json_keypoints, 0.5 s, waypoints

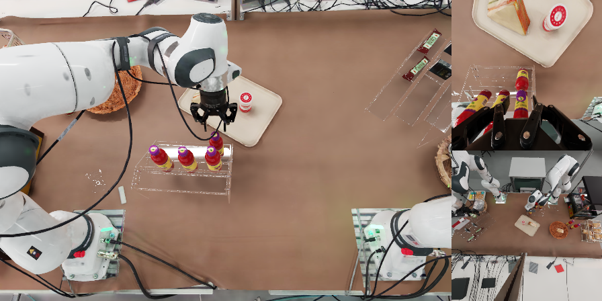R 320 -443 213, -34 0 -94, -1 -100 0, 58. Camera -34 -499 1008, 33 3 -94, 0 -100 -3
{"arm": {"points": [361.3, -443.5, 325.7, 320.7, -403.9, 212.9, 319.6, -482.2, 212.9]}}

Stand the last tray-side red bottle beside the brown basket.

{"arm": {"points": [348.3, -441.5, 291.6, 307.6, -401.8, 178.9, 306.5, -480.2, 179.0]}}
